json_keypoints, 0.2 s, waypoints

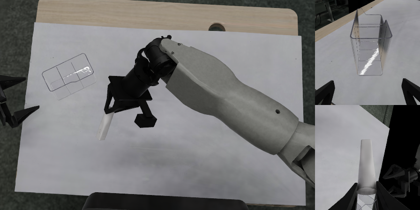R 405 133 181, -42 56 -72, -21 71 67, 23. L 463 376 66, 47 -82 -33, -87 -50 -1, 89. Camera 147 9 1272, 24 1 -97, 4 -100 0
{"right": {"points": [454.9, 66.1, 266.9, 409.6, 117.6, 166.0, 400.4, 148.4, 195.3]}, "left": {"points": [406.9, 474.1, 106.0, 416.0, 348.9, 65.9, 510.6, 402.9, 66.9]}}

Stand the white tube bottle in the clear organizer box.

{"right": {"points": [483.3, 98.8, 294.1, 443.0, 151.2, 193.5, 433.9, 164.1, 205.8]}, "left": {"points": [407.0, 474.0, 106.1, 416.2, 348.8, 66.1, 510.8, 402.9, 67.0]}}
